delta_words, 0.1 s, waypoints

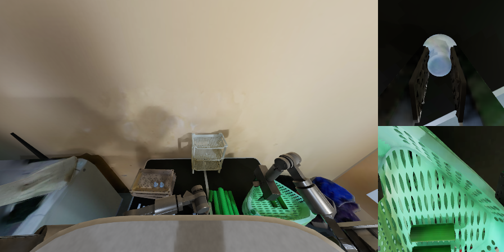R 449 748 340, 0 100 6, 9 -6 99, 93. L 43 894 271, 0 100 0, 84 0 -54, 16. Base. Camera 947, 0 56 83, 100 0 0

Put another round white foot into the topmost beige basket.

R left 27 down 1 away 5 cw 1 close 1 L left 10 up 19 away 8 tipaway 1 close 16
